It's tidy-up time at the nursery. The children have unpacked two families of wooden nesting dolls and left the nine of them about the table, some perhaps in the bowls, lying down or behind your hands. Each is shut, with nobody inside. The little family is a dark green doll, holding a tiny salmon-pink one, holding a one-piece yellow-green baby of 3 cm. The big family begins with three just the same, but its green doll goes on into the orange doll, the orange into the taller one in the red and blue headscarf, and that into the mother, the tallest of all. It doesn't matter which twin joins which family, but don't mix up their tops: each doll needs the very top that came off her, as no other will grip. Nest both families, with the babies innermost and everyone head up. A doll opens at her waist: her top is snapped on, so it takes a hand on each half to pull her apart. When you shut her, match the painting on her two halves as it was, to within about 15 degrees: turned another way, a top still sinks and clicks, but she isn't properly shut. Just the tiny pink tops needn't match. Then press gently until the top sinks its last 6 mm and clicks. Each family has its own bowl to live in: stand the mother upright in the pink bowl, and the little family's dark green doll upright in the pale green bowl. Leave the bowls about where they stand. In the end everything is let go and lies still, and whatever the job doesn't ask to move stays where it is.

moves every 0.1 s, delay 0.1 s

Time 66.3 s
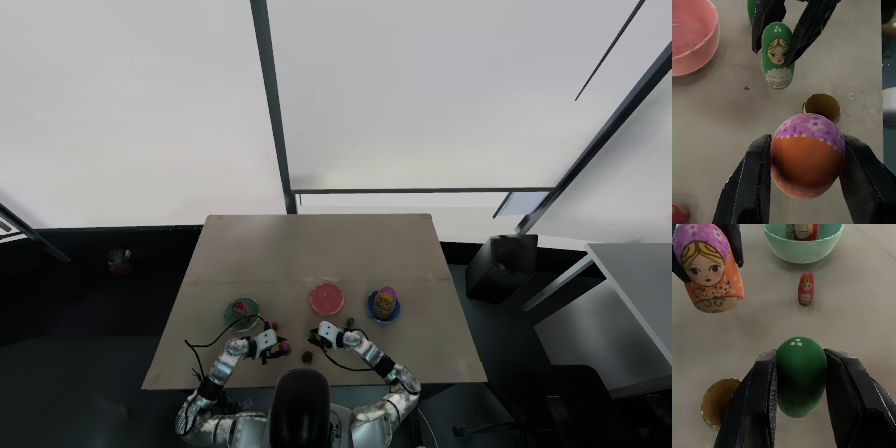C549 R480745328412540525527499596026e552726287 L460743319580555523527502404034e409722270

R490507468
R495507485
R499505497
R500503499
hold
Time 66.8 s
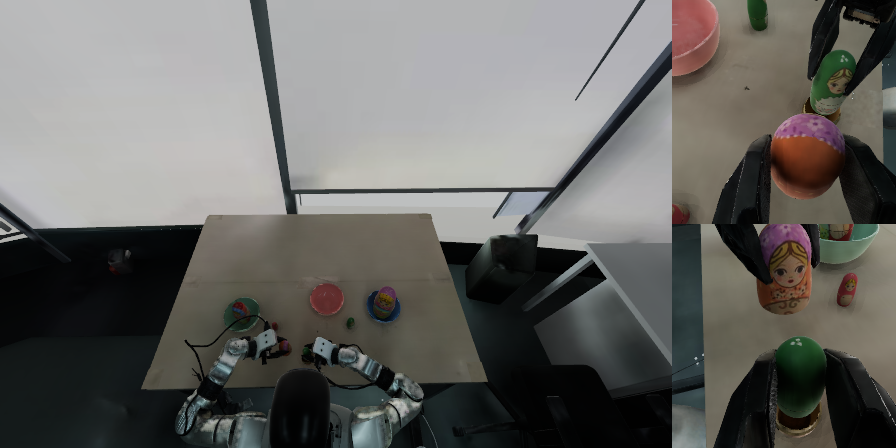C549 R476746318411540524526500597026e553728283 L460743319580555523527502404034e409722270

hold
hold
R500502500
hold
hold
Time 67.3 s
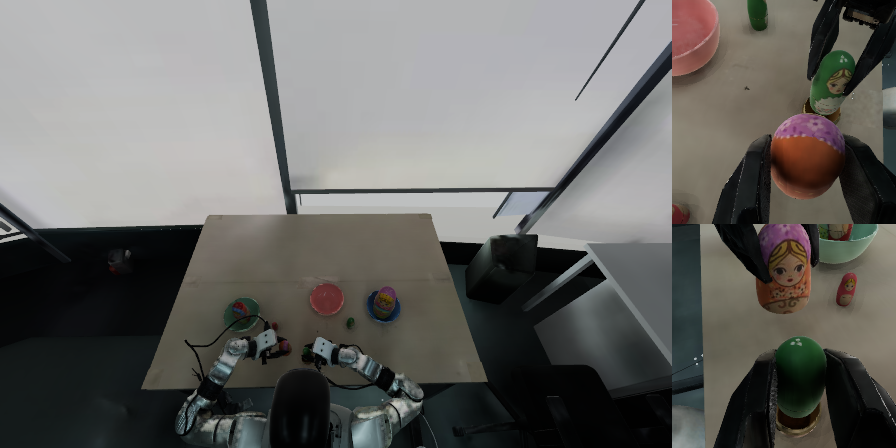C549 R476746318411540524526500596026e553728283 L460743319580555523527502404034e409722270

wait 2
R500502499
R501503499
R500508500
R500512500
R500516500
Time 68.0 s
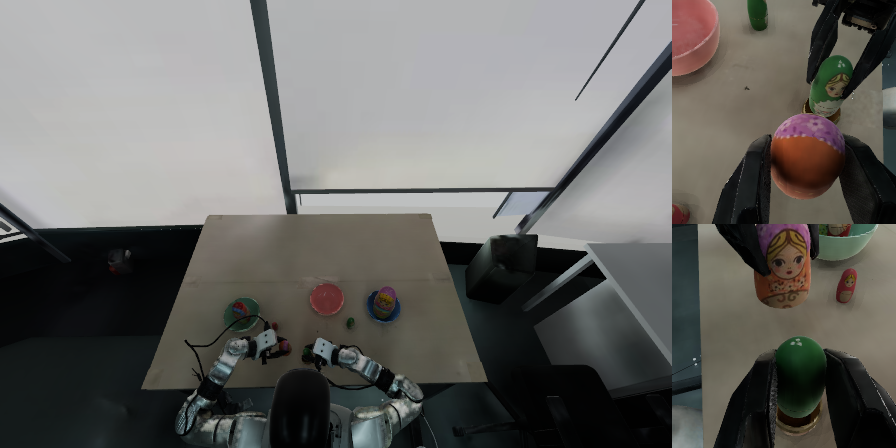C549 R477748318412539525527500596026e553729282 L460743319580555523527502404034e409722270

R500516500
R500518500
R500520500
R500513500
R500506500
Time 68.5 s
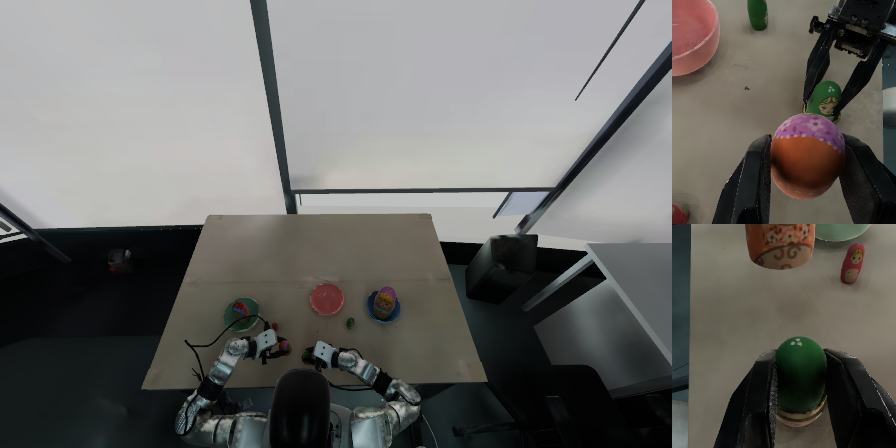C549 R477756318412540525527500596026e552732280 L460743319580555523527502404034e409722270

hold
hold
R499500498500499500525
R499499498500499500525
R500499499500499500517
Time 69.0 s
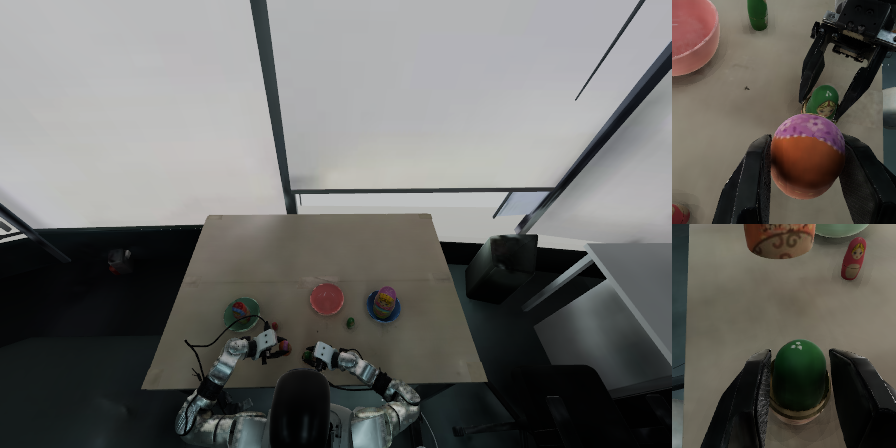C549 R477757318412540525527500596033e551732279 L460743319580555523527502404034e409722270

hold
hold
hold
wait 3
R502500500
R505499499
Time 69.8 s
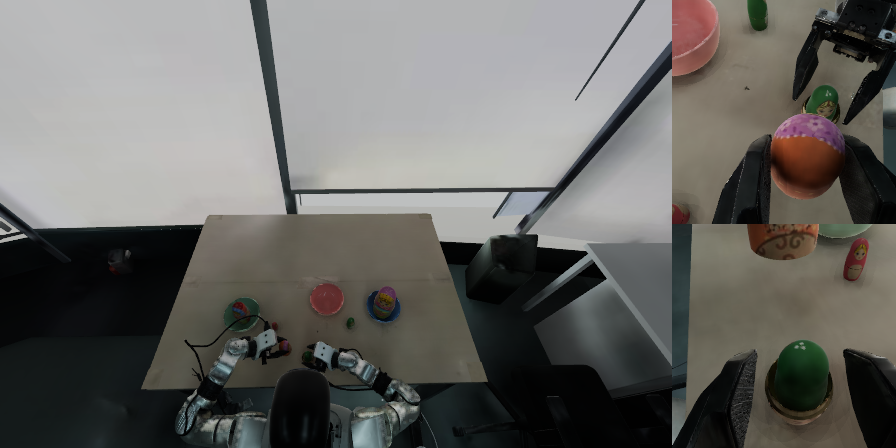C549 R477757318411540524526500596050e552732279 L460743319580555523527502404034e409722270

R510498498 L511501498
R513497496 L522502496
R525495493 L538503493
R535492489 L547503490
R532492491 L540504490
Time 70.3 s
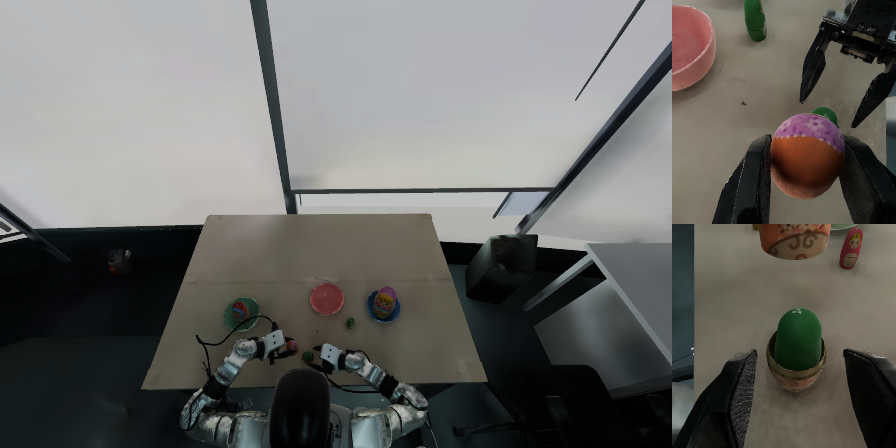C549 R484757316412541524526499596050e556729276 L469743319580554525527504404034e410724273

R521490494 L528506490497501501490
R509493498 L514506493
R504497499 L507503495
L503501497
L503500497
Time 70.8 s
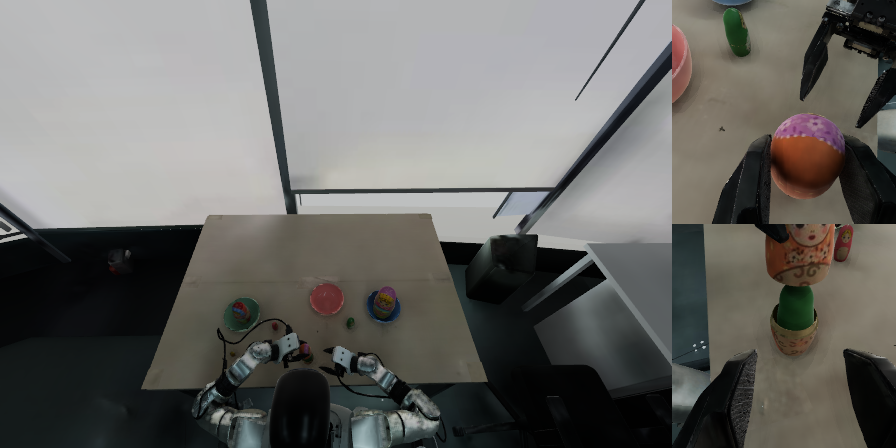C549 R492754314412540524526498597050e561724271 L477744317580556524527503404034e414728278

L503500498
L503500498
L502500498
hold
hold
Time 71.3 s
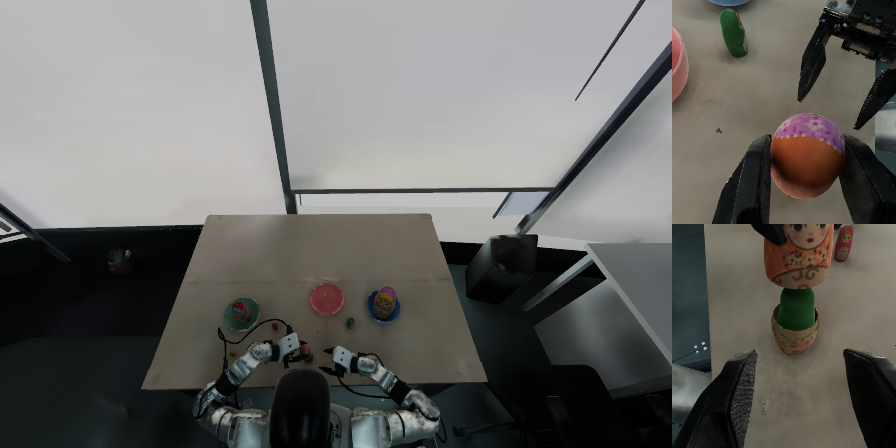C549 R492754314411539524526499597050e561724271 L478744317580556523527502404034e414728278

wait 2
L501502500500502500490
L501503500500503500490
L501510501501503498490
L499518502502503497490
L496520501504502488490
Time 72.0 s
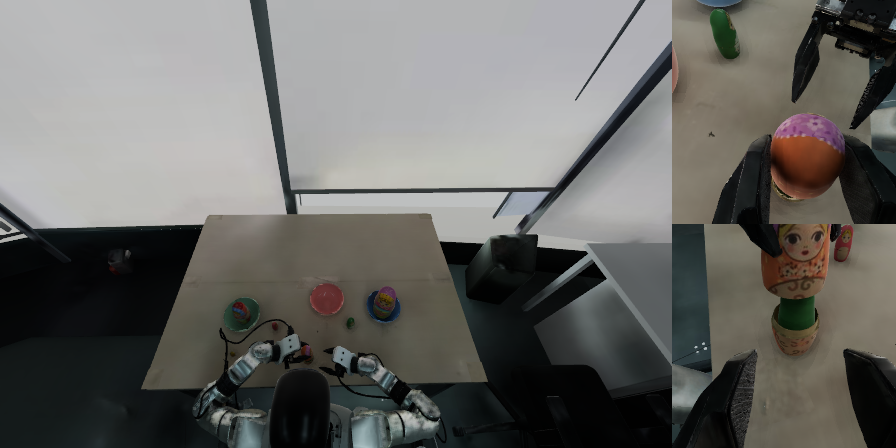C549 R492754314411539524526500596050e561724270 L478746316582554520523501403034e415729277

L493517501507501480490
L493510502507500481490
L493503505508499486490
L496501503505500494490
L497502501503500498490
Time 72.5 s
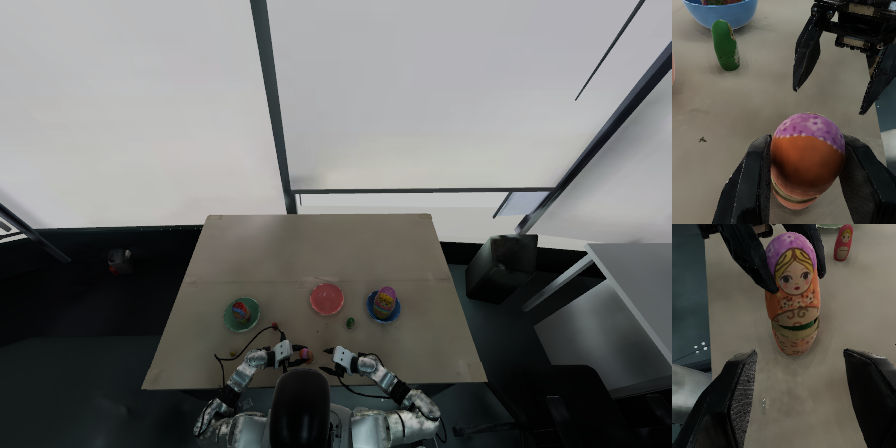C549 R492754314411539524526500596050e561724270 L477753316592533522523501403034e416735267

L498502500
hold
hold
hold
hold
